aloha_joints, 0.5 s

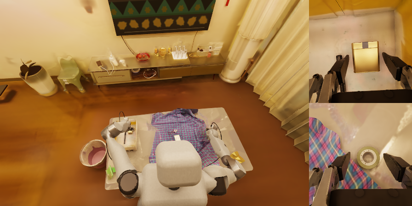R joints -44 48 3 64 81 -23 37, 565 -535 28, 47 -33 -82, -59 -81 -1, 65. L joints 156 64 -55 -54 -145 22 -2, 607 350 36, 24 0 -97, 0 -100 0, 63. Camera -117 70 1427, 62 0 -78, -4 -100 -3
[2.730, 1.112, -0.964, -0.935, -2.530, 0.384, -0.031, 0.63, -0.765, 0.829, 0.045, 1.122, 1.410, -0.404, 0.646, 0.65]

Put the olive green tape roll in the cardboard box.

[2.609, 1.068, -0.953, -1.057, -2.527, 0.402, -0.071, 0.63, -0.746, 0.831, -0.010, 1.076, 1.426, -0.366, 0.626, 0.23]
